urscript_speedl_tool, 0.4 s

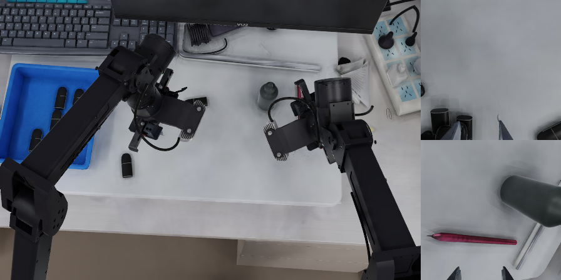R 187 1037 419, -16 85 49, -39 -52 76, 31. L -95 1032 399, 21 98 -5, -39 4 -92, 29. Camera 1110, 0 94 34, 100 0 0

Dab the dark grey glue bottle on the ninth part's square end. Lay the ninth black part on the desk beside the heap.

speedl(in_tool([0.000, 0.000, -0.002, 0.00, -0.01, 2.06]), a=5) # right
rq_move(164) # right
speedl(in_tool([-0.027, 0.051, 0.000, -0.11, -0.06, 1.34]), a=5) # left
rq_move(171) # left
